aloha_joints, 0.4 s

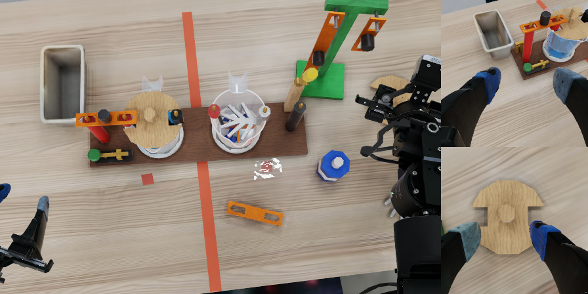R joints 16 25 3 55 28 -12 -34, 357 -364 64, 57 -31 -76, -47 -88 1, 44. L joints 36 -86 22 102 -65 -1 -32, 259 239 189, 82 -41 -40, -45 -89 1, 50. Camera 132 -15 817, 24 -4 -97, -15 -99 0
[0.625, -1.499, 0.380, 1.788, -1.135, -0.010, -0.554, 0.53, 0.281, 0.444, 0.046, 0.965, 0.483, -0.201, -0.585, 0.47]

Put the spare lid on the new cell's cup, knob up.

[0.626, -1.499, 0.380, 1.788, -1.135, -0.010, -0.554, 0.54, 0.490, 0.422, 0.005, 0.560, 0.458, -0.097, -0.405, 0.45]
